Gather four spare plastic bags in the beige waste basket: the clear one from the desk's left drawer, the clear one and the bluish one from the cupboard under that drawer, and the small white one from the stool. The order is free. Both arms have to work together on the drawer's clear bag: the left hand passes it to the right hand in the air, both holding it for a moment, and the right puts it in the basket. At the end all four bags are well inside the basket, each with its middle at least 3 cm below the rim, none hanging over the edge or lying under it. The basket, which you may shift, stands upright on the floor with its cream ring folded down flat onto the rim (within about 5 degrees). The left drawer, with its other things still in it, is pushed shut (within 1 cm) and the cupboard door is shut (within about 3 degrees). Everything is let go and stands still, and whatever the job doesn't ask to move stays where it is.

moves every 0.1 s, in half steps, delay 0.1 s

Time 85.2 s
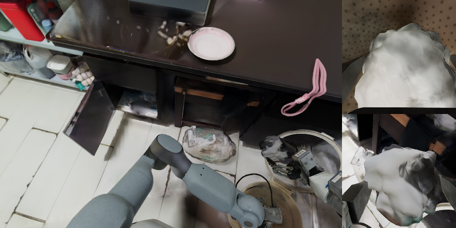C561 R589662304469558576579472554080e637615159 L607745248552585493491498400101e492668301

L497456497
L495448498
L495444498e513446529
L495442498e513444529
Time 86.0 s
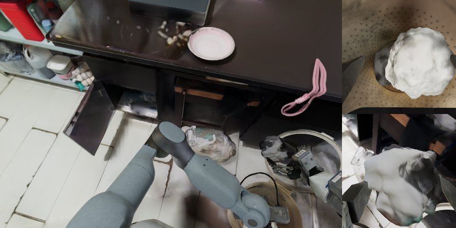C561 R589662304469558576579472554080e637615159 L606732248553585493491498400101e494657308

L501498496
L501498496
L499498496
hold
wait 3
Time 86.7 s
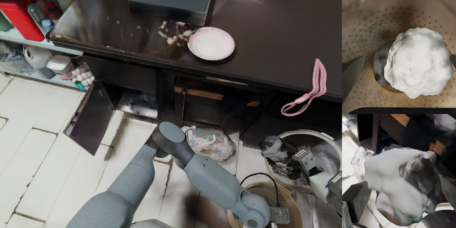C561 R589662304469558576579472554080e637615159 L606732248553585493490498400101e494656309

L490462501
L480426503
L466416523503498497500e476438540
L447428542505494496500e457430547
L429456563509492495500
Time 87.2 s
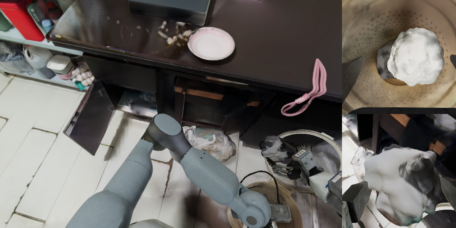C561 R589662304469558576579472554080e637615159 L600720251553585495493498400101e490650313

L422472566511490494500
L416484568511488494500e417450534
L420484567511488494500e418438531
L416486575513490495500
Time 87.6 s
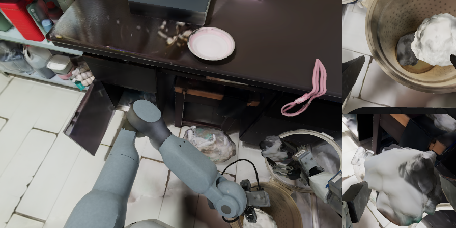C561 R589662304469558576579472554080e637615159 L584714266556583505502505400101e474641321

L415486573511488496500
L417486570509488495500e403450509
L419486569509488495500e404444505
L416486575511488496500
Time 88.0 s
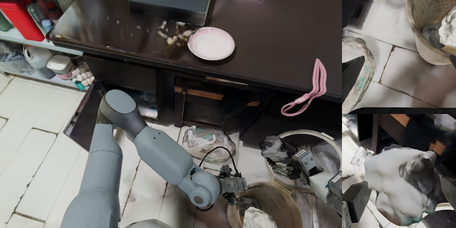C561 R589662304469558576579472554080e637615159 L565711284558579519513513402101e451631323

L417486572511488496500
L417488570509488495500
L417488570509486495500
L415492573509486497500e393470457
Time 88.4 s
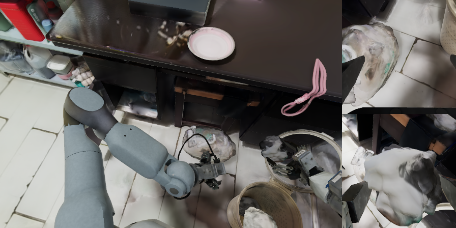C561 R589662304469558576579472554080e637615159 L551709298559575529522519404101e431625319

L417494572509488497500e395472450
L418500578511486496500
L418504578509484495500
L417512576509486495500
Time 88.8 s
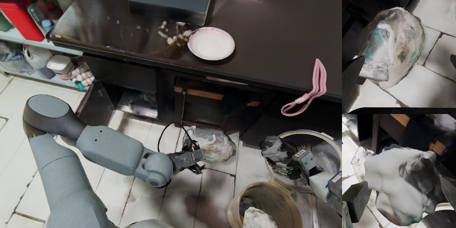C561 R589662304469558576579472554080e637615159 L534707314559570540531525409101e410620309

L417516583511486496500
L418524585509484497500
L418526585509484497500
L418532585509484497500
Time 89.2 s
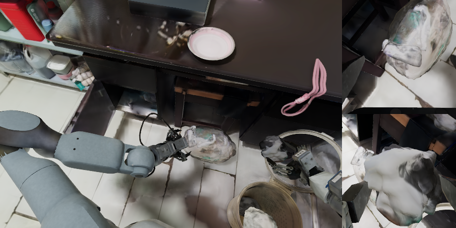C561 R589662304469558576579472554080e637615159 L519709330558564550541530414101e395619296

L420540584508484497500
L420544584508484499500e476514468
L418542585510486499500e482514474
L417542583509486497500
